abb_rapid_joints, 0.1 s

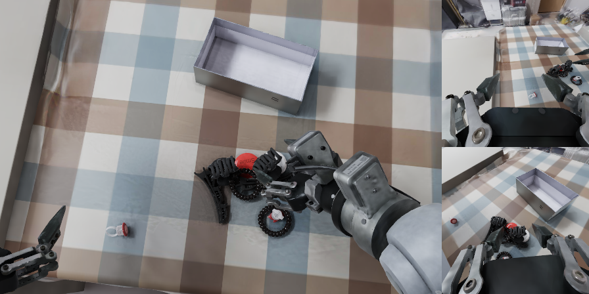R joints -61 52 -8 92 20 -25 -14, 410 -93 87, 45 50 -74, 74 -67 0, 65. L joints 112 -73 -27 -123 -9 15 -2, 297 208 201, 79 -12 -60, -15 -99 0, 88. Camera 247 -39 745, 25 4 -97, 11 -99 -1
T_ROB_R: MoveAbsJ [-61.0,51.6,-7.8,92.0,20.1,-24.7,-13.5], vmax, fine, tool0;
T_ROB_R: g_MoveTo 65.2;
T_ROB_L: MoveAbsJ [111.8,-72.5,-27.4,-122.8,-8.9,14.5,-2.3], vmax, fine, tool0;
T_ROB_L: g_MoveTo 88.2;

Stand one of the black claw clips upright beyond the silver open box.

T_ROB_R: MoveAbsJ [-60.7,51.6,-7.9,91.7,20.0,-24.6,-13.8], vmax, fine, tool0;
T_ROB_R: g_MoveTo 64.1;
